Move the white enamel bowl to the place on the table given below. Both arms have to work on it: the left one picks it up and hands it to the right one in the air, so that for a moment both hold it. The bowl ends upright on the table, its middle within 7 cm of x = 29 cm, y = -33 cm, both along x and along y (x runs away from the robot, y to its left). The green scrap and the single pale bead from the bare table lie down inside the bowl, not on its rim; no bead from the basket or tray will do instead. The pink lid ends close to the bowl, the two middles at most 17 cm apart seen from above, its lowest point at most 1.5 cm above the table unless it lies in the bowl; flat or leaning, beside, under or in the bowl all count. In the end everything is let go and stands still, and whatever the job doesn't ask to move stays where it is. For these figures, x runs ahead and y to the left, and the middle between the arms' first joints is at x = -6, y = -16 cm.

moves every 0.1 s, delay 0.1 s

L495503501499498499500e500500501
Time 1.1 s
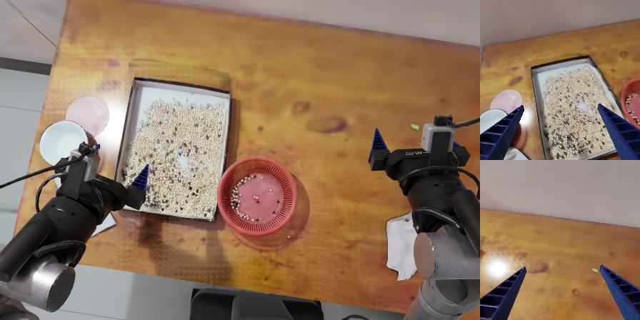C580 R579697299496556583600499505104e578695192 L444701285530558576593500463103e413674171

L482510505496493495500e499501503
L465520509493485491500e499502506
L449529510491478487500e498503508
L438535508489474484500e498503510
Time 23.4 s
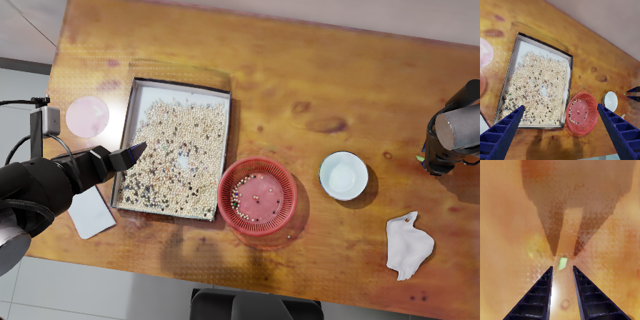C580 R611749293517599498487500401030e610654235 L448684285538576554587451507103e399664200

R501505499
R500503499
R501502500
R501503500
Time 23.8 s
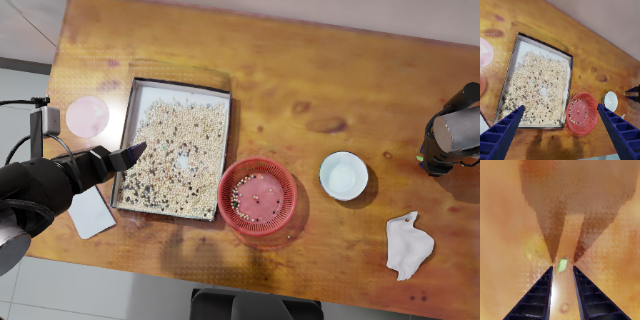C580 R611751293517599498488500401030e609654234 L448684285538576554587451507103e399664200

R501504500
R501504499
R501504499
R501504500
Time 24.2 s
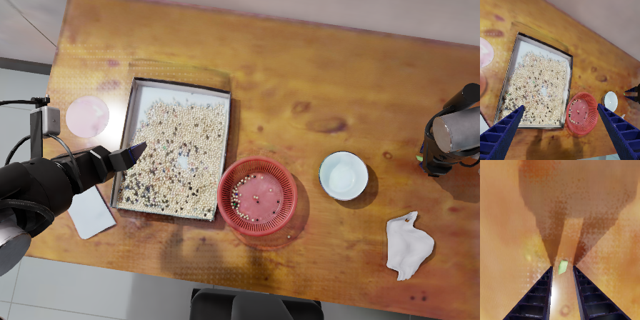C580 R611752293517599498488501401030e609655234 L448684285538576554587451507103e399664200

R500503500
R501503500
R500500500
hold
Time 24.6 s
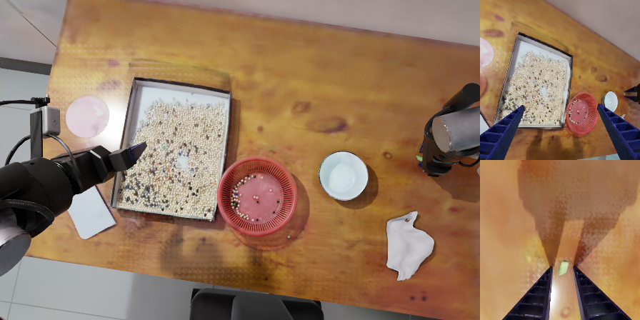C580 R611752293517599498488501401031e608655235 L448684285538576554587451507103e399664200

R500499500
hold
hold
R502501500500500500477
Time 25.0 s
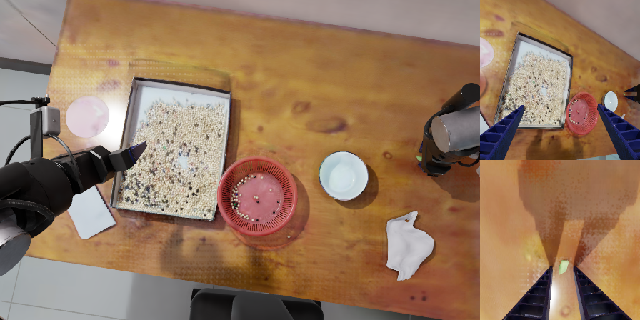C580 R611752293517599498488501401031e608655235 L448684285538576554587451507103e399664200

R502502500500500500477
R501501500500500500487
hold
hold
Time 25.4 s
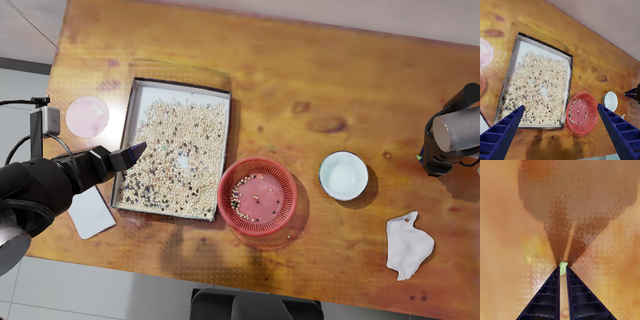C580 R611752293517599498488500401011e609655234 L448684285538576554587451507103e399664200

hold
R499501500500500500504
R495489498500498500500
R490478497500497500500
R476470494500491500500
R462468492501486500500
R456469491501483500500
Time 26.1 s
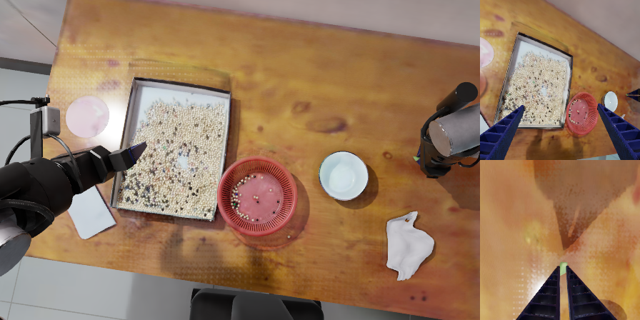C580 R604744291517599499496500400011e613651233 L448684285538576554587451507103e399664200

R457470489500483500500
R456469490500484500500
R457469490500484500500
R457469489500484500500
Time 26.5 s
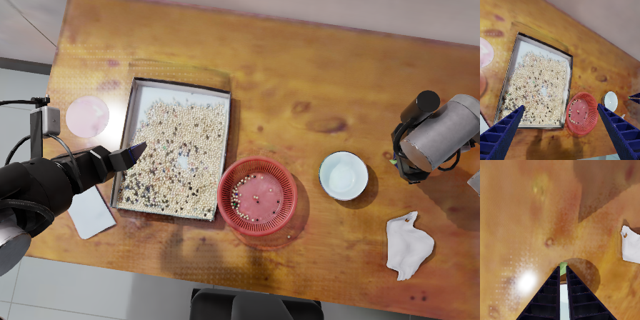C580 R586731287517599503519500402011e614647234 L448684285538576554587451507103e399664200

R456469489500484500500
R474481494501490500500
R492494499501497500500
hold
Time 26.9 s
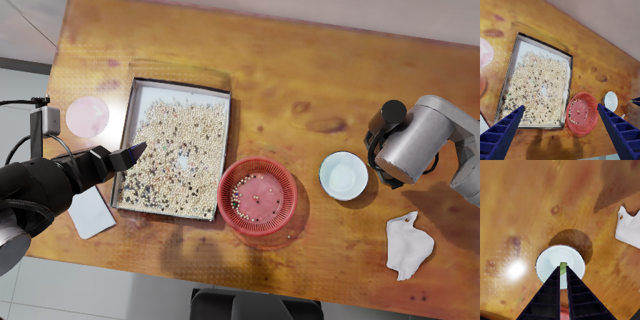C580 R572722284516599507536501407011e611644237 L448684285538576554587451507103e399664200

hold
hold
R493517500499499502500e495508501
R476555499497496505500e482525504
R464583494496494507500e471537505
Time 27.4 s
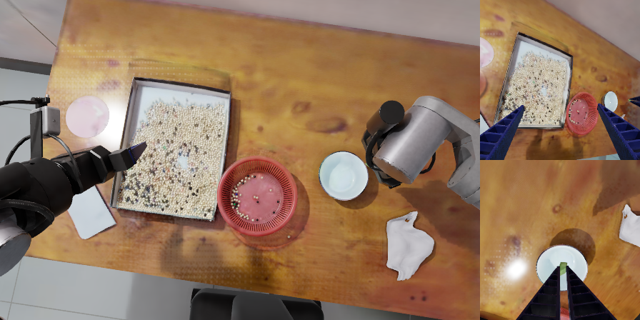C580 R570728285513599507537501407011e610646238 L448684285538576554587451507103e399664200

R473571490496495504500e475531502
R491533494e488514500
R499507500
hold
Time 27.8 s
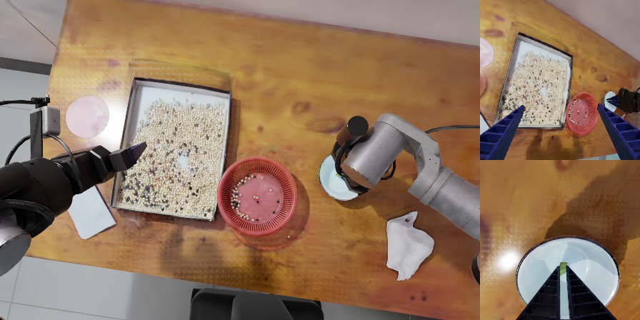C580 R561749282508600503542499409011e602656239 L448684285538576554587451507103e399664200

hold
hold
R499499501501500501514
R499499500501500500512
R500500499500500500508
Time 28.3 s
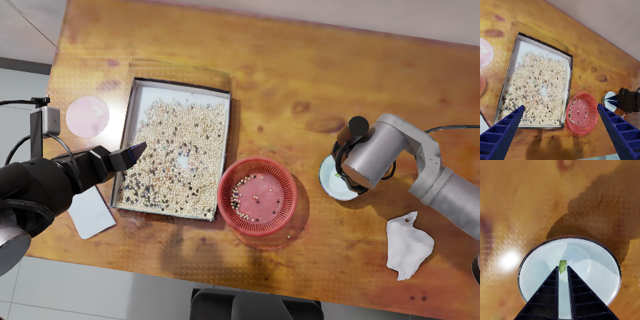C580 R561749283508600504542501409021e602656239 L448684285538576554587451507103e399664200

hold
hold
hold
R500488500
R500476500
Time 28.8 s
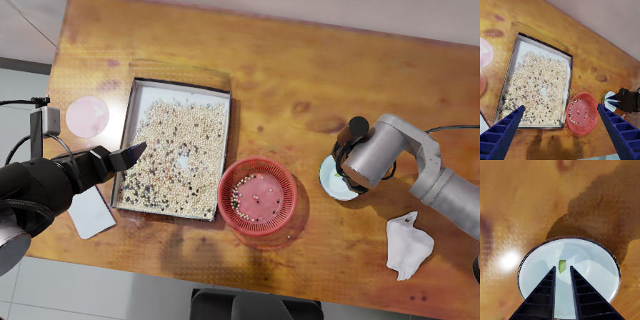C580 R561748282508600503543500410022e603655239 L448684285538576554587451507103e399664200

R495465497
R490460489
R482463480
R478468475
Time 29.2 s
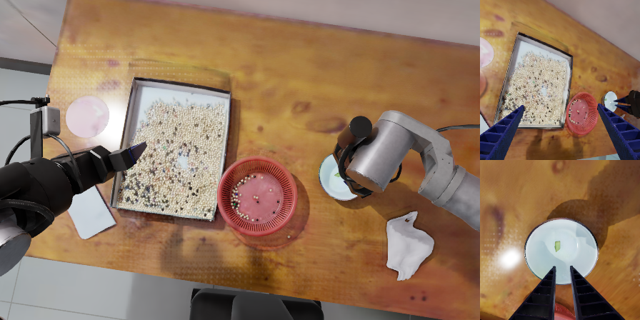C580 R558735279508600503542500409022e605650239 L448684285538576554587451507103e399664200

R475470472
R476469473
R486482485
R495494496
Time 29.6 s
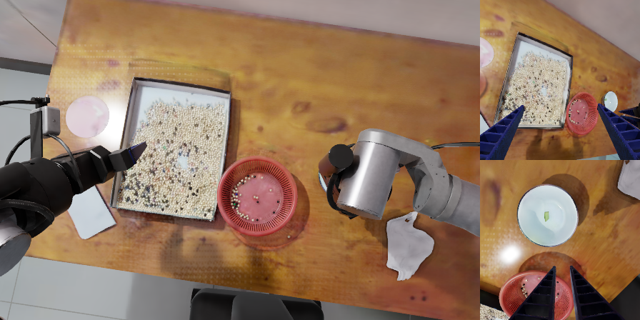C580 R549724269508600503542500409022e605647241 L448684285538576554587451507103e399664200

hold
hold
R499504499500502501500e501502498
R495516495501507505500e506507493
R489530488501512509500e512514486
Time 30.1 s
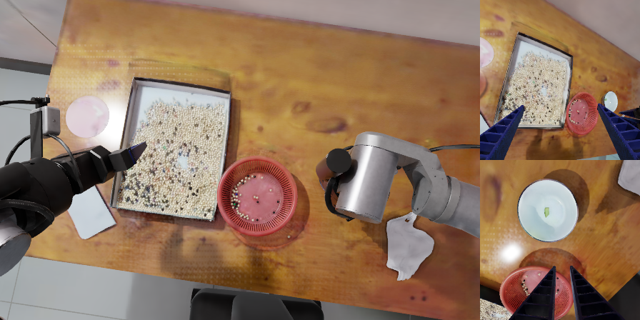C580 R547724268505600504540502408022e606648240 L448684285538576554587451507103e399664200

R485540478499516512500e515519480
R481542470497519516500e518521475
R479540463496519517500e519521471
R478533459495518517500e518519471
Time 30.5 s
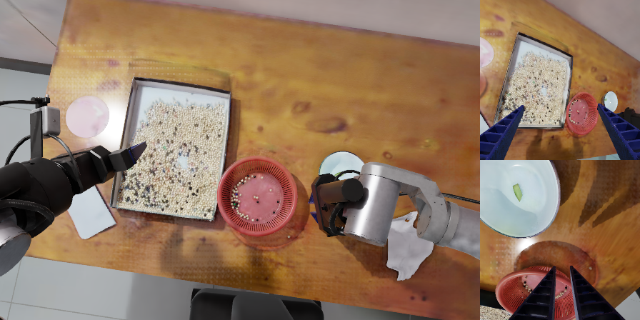C580 R539739260487599505515507401022e611655232 L448684285538576554587451507103e399664200

R478524459493516516500e515515473
R483515465494512513500e512510478
R490508478496507508500e507506486
R497503490498503503500e503502494
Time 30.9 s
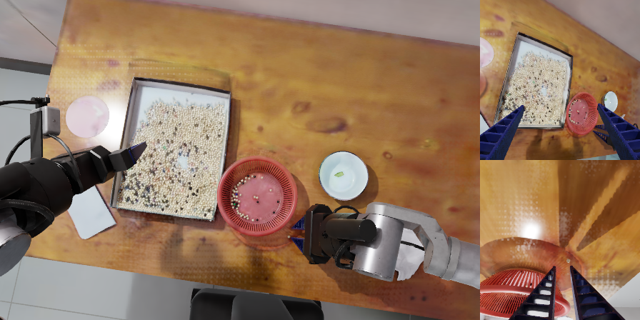C580 R531748246467594504493501400022e616660222 L448684285538576554587451507103e399664200

hold
hold
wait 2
R498501500
R496503500
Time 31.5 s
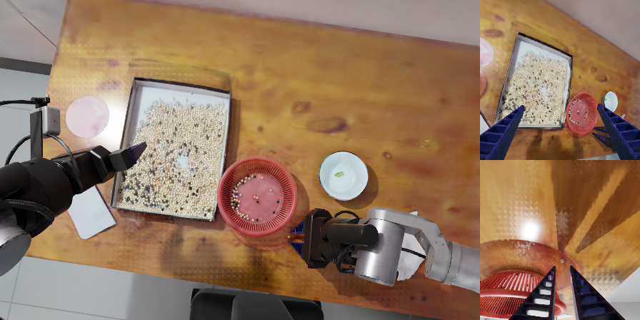C580 R530748245466594503491500400022e617661221 L448684285538576554587451507103e399664200

R494503500
R496504500
R498506500
R499506500
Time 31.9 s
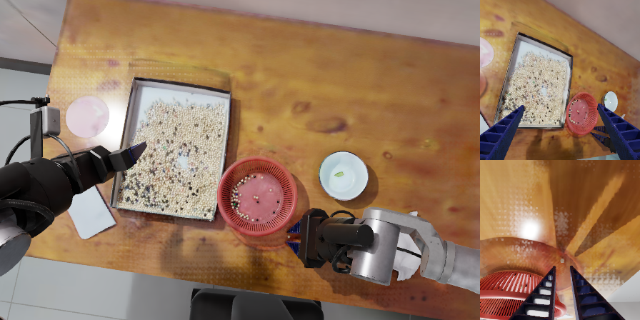C580 R528750245466594504491500400022e616662222 L448684285538576554587451507103e399664200

R499504500
R499503500
R499503500
R499504499
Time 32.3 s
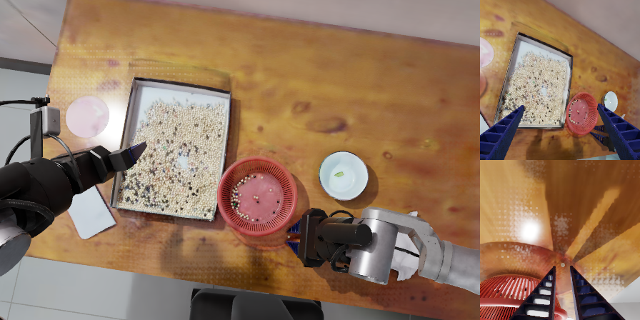C580 R528751245466594503491500400022e615663222 L448684285538576554587451507103e399664200

R499504499
R499503499
R500500500
R500500500
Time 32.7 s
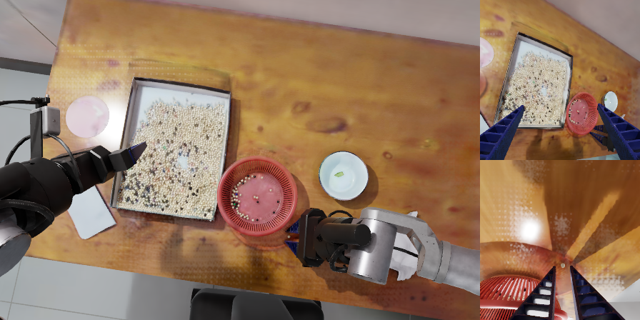C580 R528752245465594504491501400022e615663221 L448684285538576554587451507103e399664200

hold
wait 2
R501500500
R503500500
R503500500
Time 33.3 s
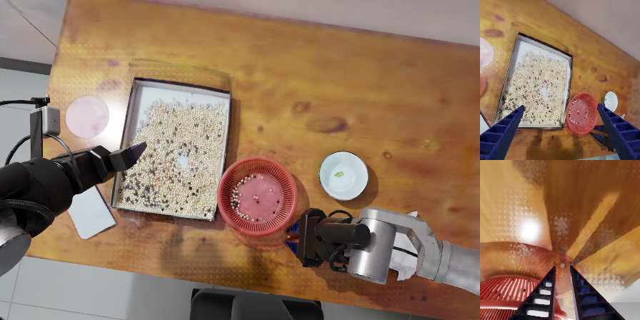C580 R528752245465594503491500400022e615663222 L448684285538576554587451507103e399664200

hold
hold
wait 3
R500500500500500501494
R500500500500500501494
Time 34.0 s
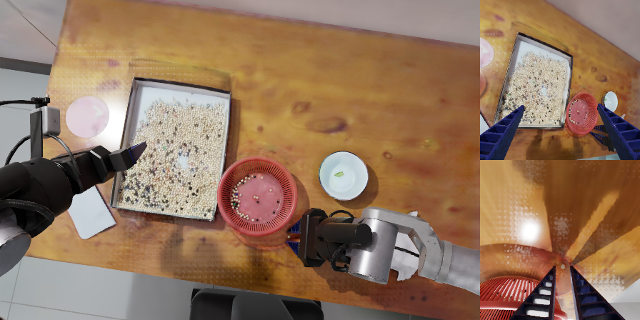C580 R529752245465594503491500400020e615663221 L448684285538576554587451507103e399664200

R500500500500500500489
R500500501500500500491
R500500501501500500493
R500500501501500500495
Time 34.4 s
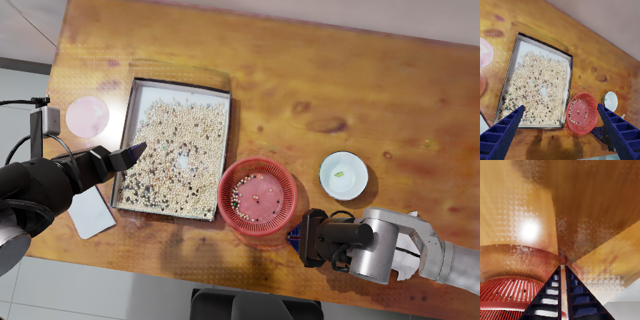C580 R529752246465594504491501400005e615663221 L448684285538576554587451507103e399664200

R499500499500500500495
hold
hold
hold
R500500500500500500504
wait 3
R502489503500499499500
R505479506500498499500
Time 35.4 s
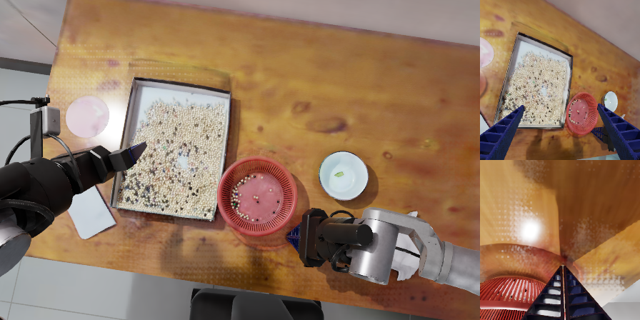C580 R529751245466594503492500400004e616661222 L448684285538576554587451507103e399664200

R514471520503493497500
R523471529504489495500
R526470537504488494500
R527472537504488494500
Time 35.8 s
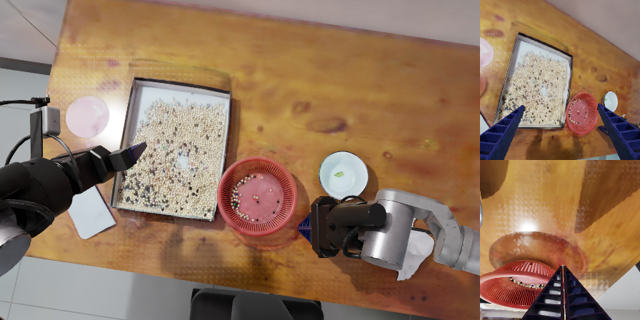C580 R537739253471596501506502400004e618652227 L448684285538576554587451507103e399664200

R526472537505488494500
R527472536504489494500
R527472536504489494500
R527472537504489494500
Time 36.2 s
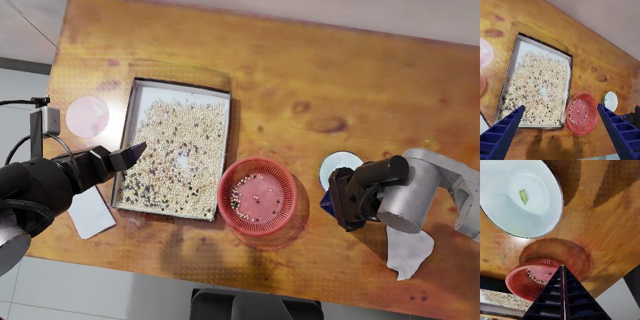C580 R547730265478598500523506403004e618643231 L448684285538576554587451507103e399664200

R516483523503494496500
R505493510
hold
hold
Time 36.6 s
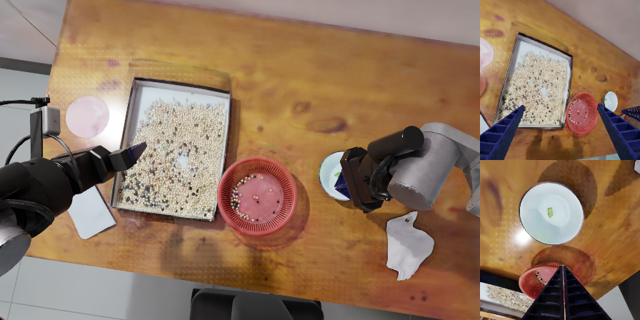C580 R552724272483598502531507405004e617639233 L448684285538576554587451507103e399664200

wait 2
R503508503500500498500e496503503
R507528510500498494500e487511510
R512548515501495488500e475521517
R517557516501493484500e468524518
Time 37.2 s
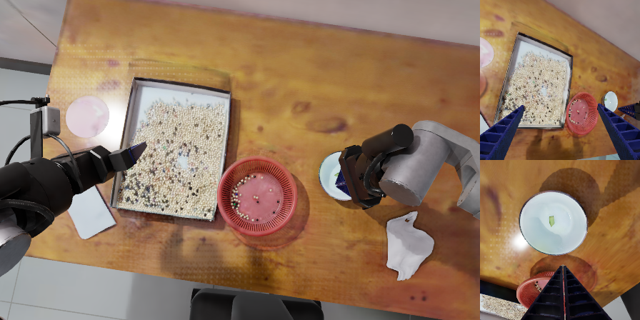C580 R555734276492600503534506406004e613642236 L448684285538576554587451507103e399664200

R518551513501492484500e468522516
R514534510501495489500e478514509
R506514504501498496500e491505504
R501503502
